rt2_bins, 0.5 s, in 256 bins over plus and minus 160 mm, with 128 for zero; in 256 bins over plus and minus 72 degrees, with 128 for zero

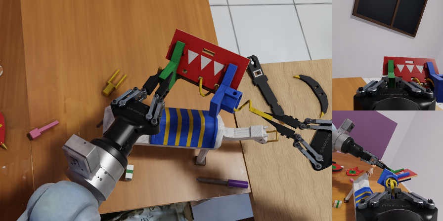R 491 -59 291, 54 81 -23, 81 -43 40, 6. L 584 106 262, 81 -57 -10, -53 -80 27, 14. Camera 294 213 872, 34 -16 -93, -6 -99 14

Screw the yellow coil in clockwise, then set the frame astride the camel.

0 130 131 127 169 192 122 255 128 128 128 128 128 128 255
